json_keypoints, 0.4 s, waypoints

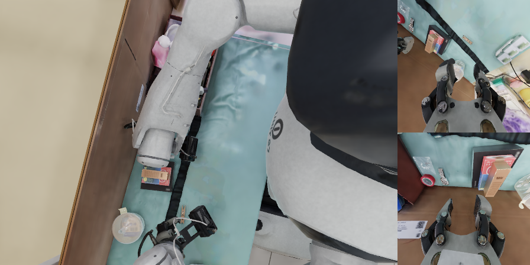R 399 49 121, 18 0 -98, -10 100 -2, 51. L 268 250 203, 0 -24 -97, -70 70 -18, 40. Camera 233 123 1148, 4 -15 -99, -97 -24 0
{"right": {"points": [377.8, 49.2, 239.2, 402.8, 13.3, 121.8, 395.9, 84.4, 120.4]}, "left": {"points": [267.0, 279.0, 319.1, 246.6, 270.9, 197.3, 288.5, 228.9, 208.0]}}

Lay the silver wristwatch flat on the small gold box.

{"right": {"points": [384.0, -2.6, 214.2, 420.5, -33.9, 99.7, 414.9, 30.2, 98.5]}, "left": {"points": [267.0, 279.0, 319.1, 246.4, 271.0, 197.3, 288.6, 228.8, 208.0]}}
